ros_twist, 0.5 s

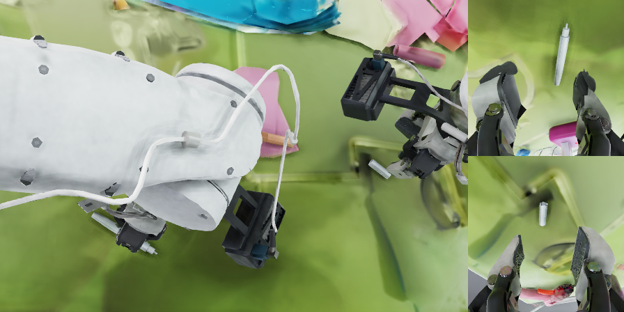R 379 -179 58, 0 0 -100, 89 -46 0, 52. L 274 140 53, 0 1 -100, -93 37 1, 52. Camera 137 222 699, 30 -26 -92, 3 -96 28

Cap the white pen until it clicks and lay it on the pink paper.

right_twist: {linear: {x: -0.006, y: 0.000, z: -0.022}, angular: {x: -0.02, y: -0.03, z: -0.14}}
right_gripper: {position: 0.052}
left_twist: {linear: {x: -0.018, y: 0.017, z: -0.014}, angular: {x: 0.00, y: 0.00, z: -0.03}}
left_gripper: {position: 0.052}
